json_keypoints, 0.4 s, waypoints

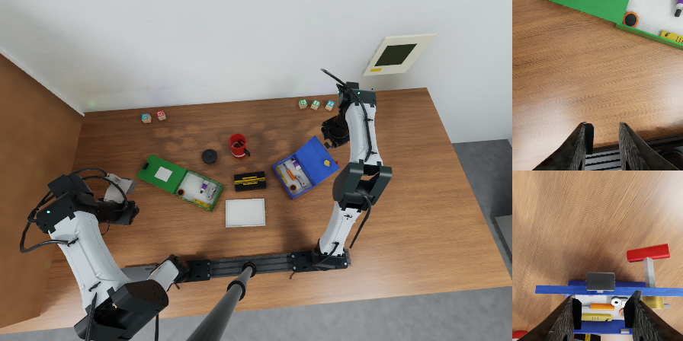R 418 -335 161, 0 0 -100, -91 -42 0, 43. L 201 361 214, 20 -5 -98, -20 -98 1, 27. Camera 55 -27 896, 34 -2 -94, -8 -100 -1
{"right": {"points": [417.6, -335.9, 280.6, 446.1, -322.4, 160.6, 388.9, -348.5, 160.6]}, "left": {"points": [177.5, 366.4, 331.3, 196.8, 337.9, 214.1, 206.1, 383.5, 213.7]}}

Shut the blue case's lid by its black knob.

{"right": {"points": [416.0, -334.7, 259.6, 445.4, -321.6, 139.7, 387.4, -347.6, 139.5]}, "left": {"points": [177.7, 366.4, 331.3, 196.9, 338.2, 214.0, 206.1, 383.2, 213.7]}}
